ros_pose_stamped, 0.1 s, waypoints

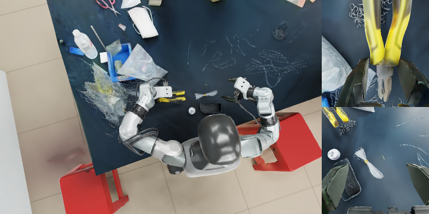R 263 -162 141, 42 65 -64, 83 -56 -2, 82. L 270 164 76, -3 -27 -96, -100 5 2, 37. Camera 63 186 1041, 16 -3 -99, -12 -99 1
right_pose: {position: {x: 0.2632, y: -0.1620, z: 0.1411}, orientation: {x: -0.800, y: -0.422, z: -0.373, w: 0.209}}
right_gripper: {position: 0.0818}
left_pose: {position: {x: 0.2697, y: 0.1644, z: 0.0762}, orientation: {x: 0.684, y: -0.717, z: 0.086, w: 0.104}}
left_gripper: {position: 0.0368}

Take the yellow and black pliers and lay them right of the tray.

right_pose: {position: {x: 0.2682, y: -0.1216, z: 0.1341}, orientation: {x: -0.757, y: -0.500, z: -0.344, w: 0.242}}
left_pose: {position: {x: 0.2811, y: 0.1145, z: 0.0856}, orientation: {x: 0.682, y: -0.719, z: 0.089, w: 0.100}}
left_gripper: {position: 0.0000}
